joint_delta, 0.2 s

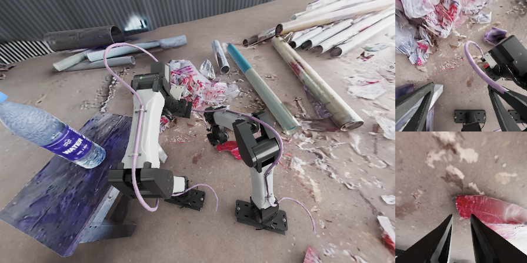R joints 37 116 83 -58 0 4, 293 54 51, -1 -1 -100, 55 -83 0, 29. L joints 13 75 92 -80 5 12, 275 220 304, 45 1 -89, 1 -100 -1, 90. Camera -93 -7 707, 56 24 -80, 24 -96 -12

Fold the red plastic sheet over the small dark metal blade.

R501500497504503498501
